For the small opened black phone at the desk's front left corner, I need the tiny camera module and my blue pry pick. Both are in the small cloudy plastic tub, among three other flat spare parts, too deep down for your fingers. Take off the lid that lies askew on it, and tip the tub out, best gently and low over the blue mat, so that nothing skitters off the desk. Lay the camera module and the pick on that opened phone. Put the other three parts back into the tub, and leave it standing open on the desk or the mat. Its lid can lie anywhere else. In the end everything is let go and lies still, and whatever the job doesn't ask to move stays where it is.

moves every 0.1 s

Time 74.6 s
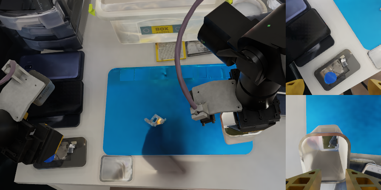C564 R525656310498600502488497599025 L434645306522591535583501445069

R503517492496497497500
R502514494496497497500
R501510496497498498500
R500505498
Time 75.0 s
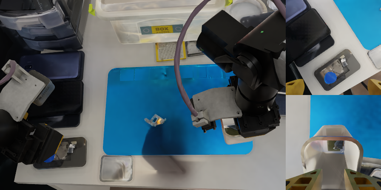C564 R526659309501600499486501599023 L434645306522591535583501445069

R500502499
hold
R499485501504500503500
R498470502509500507500
R490460505512500510500
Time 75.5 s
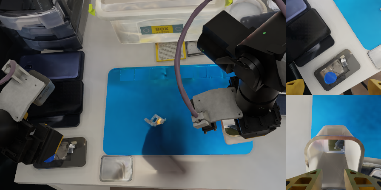C564 R526657308499600501485498599023 L434645306522591535583501445069

R482453508514499512500
R471471510509497507508
R461484513505497504508
R456496515502497501500
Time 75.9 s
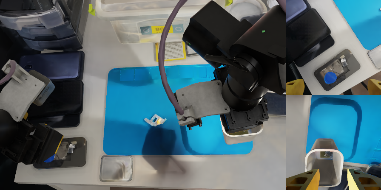C564 R516651310491599508479490597030 L434645306522591535583501445069

R471501510
R473501510500500499505
R468499513500499499505
R466499514
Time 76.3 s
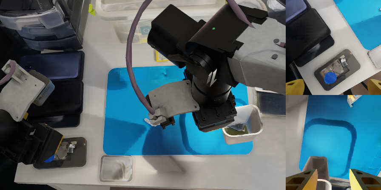C564 R506654313494600505474493596035 L434645306522591535583501445069

R466502512500499499500
R466502511500498499500
R465501512501498499507
R467502511500499499507
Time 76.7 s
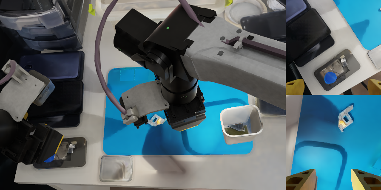C564 R495658315497600502469497595040 L434645306522591535583501445069

R472500511500499499505
R474499511
R478499509501500501500
R481499508501499500500
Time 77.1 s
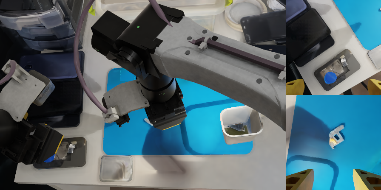C564 R487661317499600501466499594043 L434645306522591535583501445069

R485501507
R488502506501500500500
R492503505
R493504505501500500500
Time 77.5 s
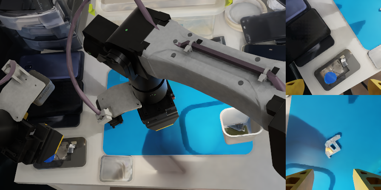C564 R485664318500600500465500594043 L434645306522591535583501445069

R495504504
R496503504501499501500
R497502504
R498504503
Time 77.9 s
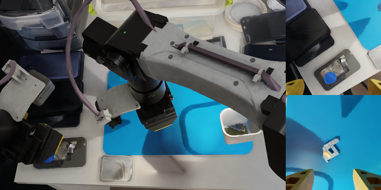C564 R484665318500600500464500593043 L434645306522591535583501445069

R500507502500499499500
R501508501
R501506501
R501503502
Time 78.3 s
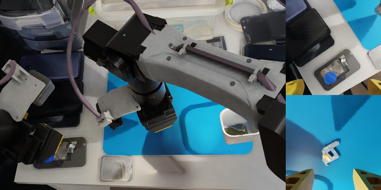C564 R484667318500600500463500593043 L434645306522591535583501445069

hold
hold
hold
hold
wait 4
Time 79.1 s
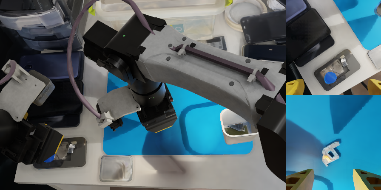C564 R484668318501600499463501593043 L434645306522591535583501445069

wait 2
R500509499500504500500
R501518497500508500500
R504522494499508499500
R506518493498507497500
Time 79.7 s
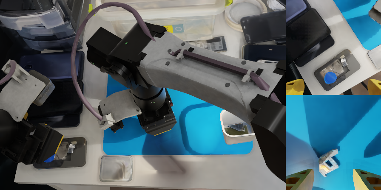C564 R483673319500600500467500594043 L434645306522591535583501445069

R504513495499505498500
R503512496499503499500
R503510495499502498500
R503506495
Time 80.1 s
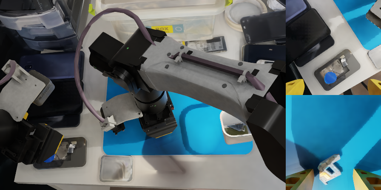C564 R484675318500600500469500595043 L434645306522591535583501445069

R502504496499502498495
R502504496499502499495
R502504497500502499494
R503504497500502499494
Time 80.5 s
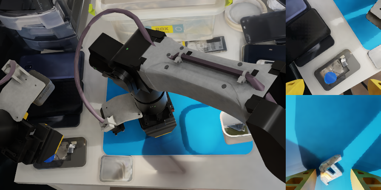C564 R484675318500600500469500595036 L434645306522591535583501445069

R503504497500502499494
R503504498500502499494
R503504498500501499494
R503504498500501499494
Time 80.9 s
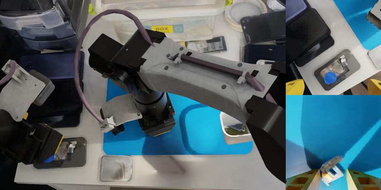C564 R483675318500600500469500595028 L434645306522591535583501445069

R503504499500501498494
R504504499500501498494
R503503499500501498494
R503504499500501499494
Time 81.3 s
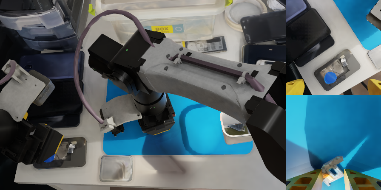C564 R483675317500600499469500595023 L434645306522591535583501445069

R503503499500501499495
R503504499499501499495
R501489501502501502507
R498474503504501505500
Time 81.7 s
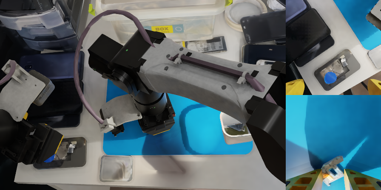C564 R483675317499600500469500595023 L434645306522591535583501445069

R501456503506502507500
R503439504507502509500
R517427501505505506500
R533426495501507501500
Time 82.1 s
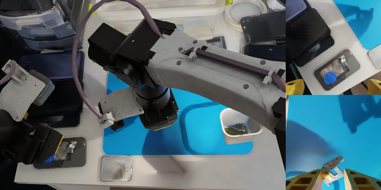C564 R486663316497600502470498595023 L434645306522591535583501445069

R541440494499508499500
R540453497500508499500
R535464497500506499500
R535469494500506500500
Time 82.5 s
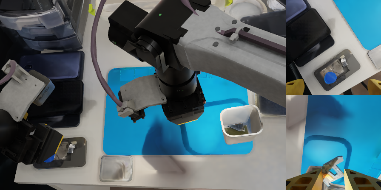C564 R498653314502600498477502597023 L434645306522591535583501445069

R538472493501506501500
R540474493502506501500
R538476494503506503500
R533480495503505503500
